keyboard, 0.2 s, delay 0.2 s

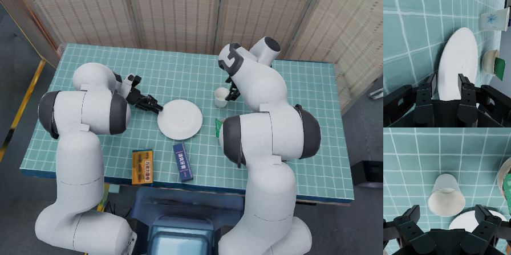R 169 1040 641, -34 94 2, -8 -1 -100, 85. L -147 1121 588, 79 58 -20, 56 -82 -14, 36. Camera 1160, 1 91 40, 100 -1 0

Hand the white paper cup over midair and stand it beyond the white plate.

R> a4 f13 L> d12 r12 w1 i13 e7 l3 z40
